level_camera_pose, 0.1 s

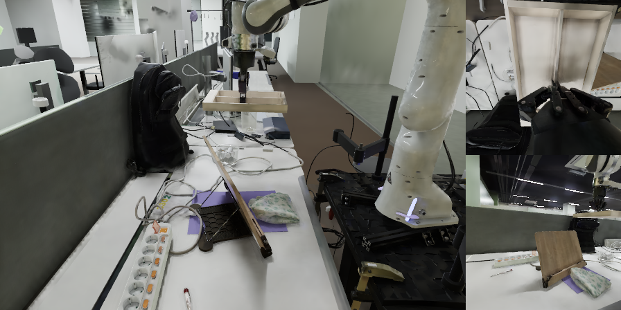R 36 233 1038, -1 100 2, -10 2 -100, 5. Camera 604, 0 40 92, 100 0 0
R509558509499600502490502400005

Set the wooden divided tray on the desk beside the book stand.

R510555499500600500489500401000
